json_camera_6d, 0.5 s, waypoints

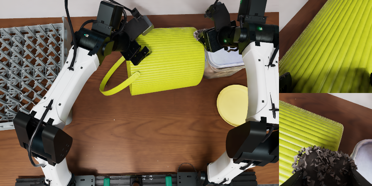R 223 -192 724, -35 -25 90, 88 -43 22, 44. L 6 -168 721, 59 -15 79, 55 79 -27, 90. Camera 885, 0 -32 -95
{"right": {"position": [0.223, -0.192, 0.724], "rotation": [-0.328, -0.868, -0.372, 0.877, -0.426, 0.222], "gripper": 0.044}, "left": {"position": [0.006, -0.168, 0.721], "rotation": [0.583, -0.597, -0.552, 0.555, 0.788, -0.267], "gripper": 0.090}}

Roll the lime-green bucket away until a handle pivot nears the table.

{"right": {"position": [0.154, -0.185, 0.700], "rotation": [-0.418, -0.787, -0.455, 0.786, -0.564, 0.253], "gripper": 0.037}, "left": {"position": [0.001, -0.182, 0.710], "rotation": [0.566, -0.674, -0.475, 0.563, 0.737, -0.375], "gripper": 0.091}}
